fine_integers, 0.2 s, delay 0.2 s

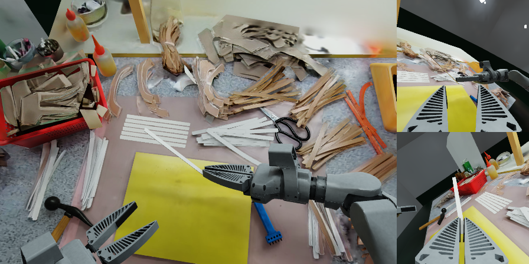R 567 7 117, 21 95 -25, 77 -32 -55, 7. L 433 142 204, 68 -69 -25, -55 -71 45, 71. Camera 316 -8 834, 45 6 -89, 5 -100 -4
56704,665,11650,-17740,-6969,-8188,699,43331,14157,20377,20086,-3089,12706,7080

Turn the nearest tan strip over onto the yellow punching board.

52298,-1686,14029,-16513,-4432,-7809,354,46680,10447,21256,17623,-2827,11074,5362
